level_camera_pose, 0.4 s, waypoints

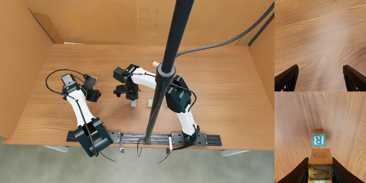R -38 823 419, 1 100 0, 2 0 100, 29. L -262 780 425, 21 84 51, 94 -3 -34, 66. Camera 930, -1 87 49, 100 1 0
R490706355501600500502500600029 L435695356521584551594497466066

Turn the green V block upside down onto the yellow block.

R491707354502600499502501600000 L434692358519583553594499467066
